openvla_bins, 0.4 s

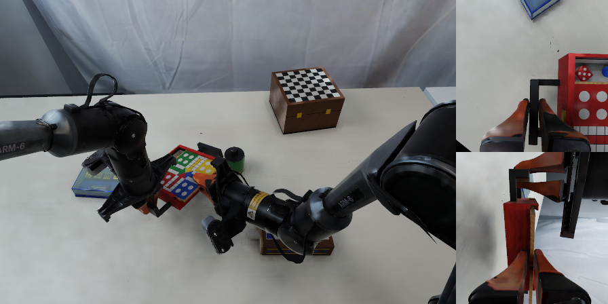R -51 61 595, -74 -25 62, -23 -78 -59, 4. L -162 104 603, -2 64 77, 64 -59 50, 10. Camera 592, -3 -68 -73

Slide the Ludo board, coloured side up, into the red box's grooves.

128 128 128 128 128 128 0 128 128 128 128 128 128 0
